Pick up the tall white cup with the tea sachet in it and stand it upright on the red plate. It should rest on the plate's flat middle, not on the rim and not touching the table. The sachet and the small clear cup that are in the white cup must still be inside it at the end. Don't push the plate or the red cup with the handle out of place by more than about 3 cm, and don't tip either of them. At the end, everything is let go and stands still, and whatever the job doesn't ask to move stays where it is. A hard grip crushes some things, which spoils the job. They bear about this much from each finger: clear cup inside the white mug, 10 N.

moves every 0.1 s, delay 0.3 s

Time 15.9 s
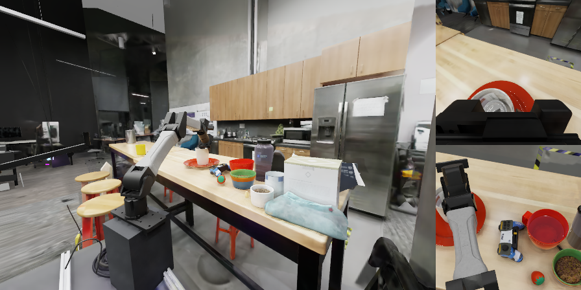C507 R479545525517559578596507473034

R504484502504500500500
R503472502505500499500
R502455495507500499500
R501437488510500498500
R499434475509501498508
R497436466509501498508
R496448465507501498506
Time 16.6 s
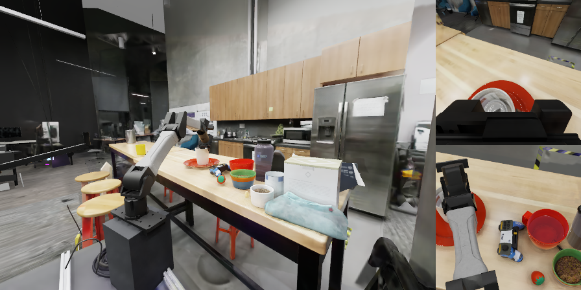C507 R479544524517560579596508474034

R497466471504500499500
R498479475502500499509
R498484478502500500509
R499483479502500499507
R499476482504500499500
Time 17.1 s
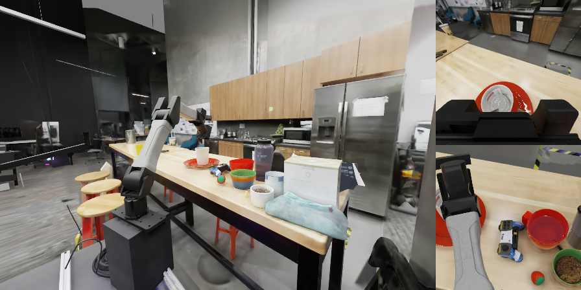C507 R477528514518554582596508474044

R500473485505500498500
R500474487505500498500
R500477487504501499500
R500479486503501499500
R500480486503501499500
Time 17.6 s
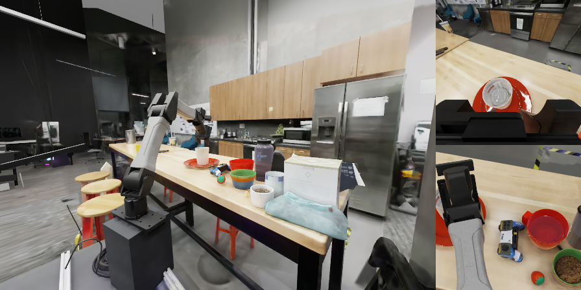C507 R476528508517555582596509474052

R500480489504500499500
R501481491504500499500
R501482494504500499500
R501483494503501499500
R501483494503501498500
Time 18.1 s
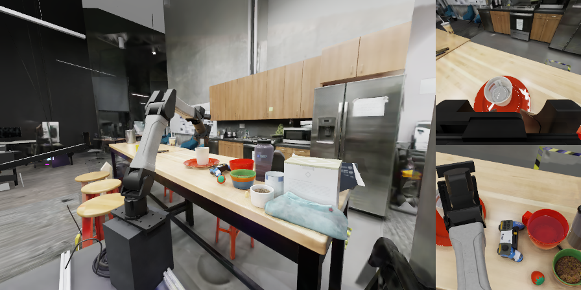C507 R475526505517555582596509474052

R501483494503501498500
R502484496503501499500
R502489498
R502497499
R501502500
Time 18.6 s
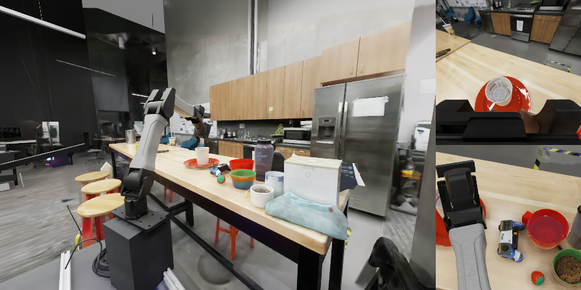C507 R475524504517554583596509474052

R501503500
R501503500
R501503500
R501502500
R501502500
